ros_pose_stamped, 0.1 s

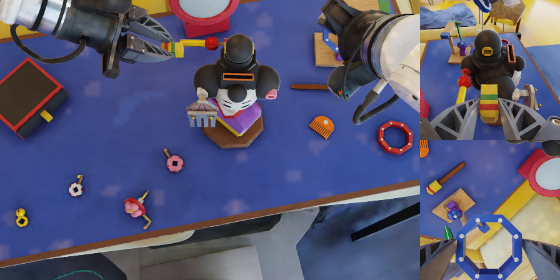R 425 -231 460, 64 -3 -77, 56 70 44, 63. L 449 41 439, -12 -81 -57, -99 14 1, 17. Camera 78 31 1036, 34 -5 -94, -15 -99 0
right_pose: {position: {x: 0.4255, y: -0.2315, z: 0.4597}, orientation: {x: 0.368, y: 0.866, z: 0.118, w: 0.317}}
right_gripper: {position: 0.0634}
left_pose: {position: {x: 0.4493, y: 0.0412, z: 0.4392}, orientation: {x: 0.582, y: -0.669, z: 0.299, w: 0.352}}
left_gripper: {position: 0.0168}

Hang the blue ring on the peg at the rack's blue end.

right_pose: {position: {x: 0.4315, y: -0.2417, z: 0.4270}, orientation: {x: 0.336, y: 0.858, z: 0.113, w: 0.373}}
right_gripper: {position: 0.0229}
left_pose: {position: {x: 0.4493, y: 0.0412, z: 0.4392}, orientation: {x: 0.583, y: -0.668, z: 0.300, w: 0.351}}
left_gripper: {position: 0.0000}
